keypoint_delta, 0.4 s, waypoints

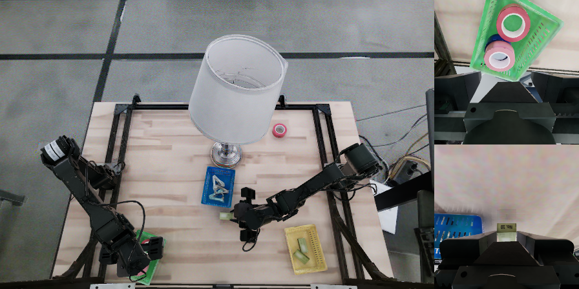R 50 1009 176, -71 70 5, -6 1 -100, 25. L -268 938 26, 3 94 -33, 100 1 9, 78. Camera 1052, -1 91 42, 100 1 0

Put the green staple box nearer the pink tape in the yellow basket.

R623431462534533454544533503 L500500500504500500496500499
